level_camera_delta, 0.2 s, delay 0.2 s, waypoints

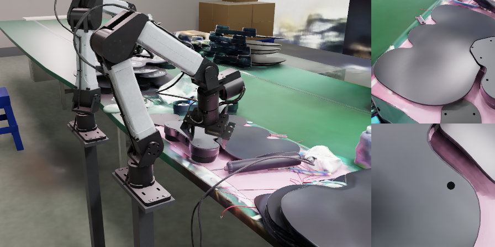R 65 456 1072, 4 91 42, 93 12 -34, 96. L -101 276 1464, 80 41 -45, -49 -1 -87, 98. Camera 526, 0 35 94, 100 0 0

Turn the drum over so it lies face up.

R486507476534470490501 L500500500500500500501
